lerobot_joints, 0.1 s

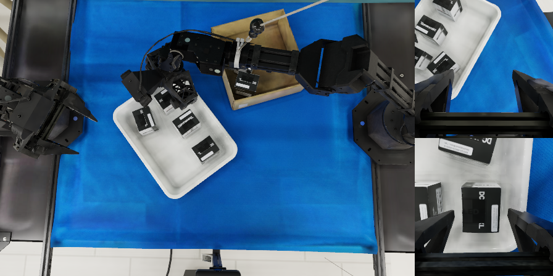R joints -10 50 -43 13 74 -51, 61 131 71, -17 21 -96, 78 62 0, 64. L joints -21 -64 56 -4 53 4, -81 283 225, -28 -64 -72, -91 40 0, 70. Camera -199 18 877, 18 1 -98, 3 -100 -1
{"right_j1.pos": -10.3, "right_j2.pos": 49.6, "right_j3.pos": -43.5, "right_j4.pos": 12.8, "right_j5.pos": 74.5, "right_j6.pos": -51.2, "right_grip.pos": 92, "left_j1.pos": -20.5, "left_j2.pos": -63.8, "left_j3.pos": 56.5, "left_j4.pos": -3.7, "left_j5.pos": 53.2, "left_j6.pos": 4.4, "left_grip.pos": 100}

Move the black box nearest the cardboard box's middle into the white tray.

{"right_j1.pos": -10.3, "right_j2.pos": 49.0, "right_j3.pos": -48.4, "right_j4.pos": 12.4, "right_j5.pos": 80.1, "right_j6.pos": -49.8, "right_grip.pos": 93, "left_j1.pos": -20.5, "left_j2.pos": -63.8, "left_j3.pos": 56.5, "left_j4.pos": -3.7, "left_j5.pos": 53.2, "left_j6.pos": 4.4, "left_grip.pos": 100}
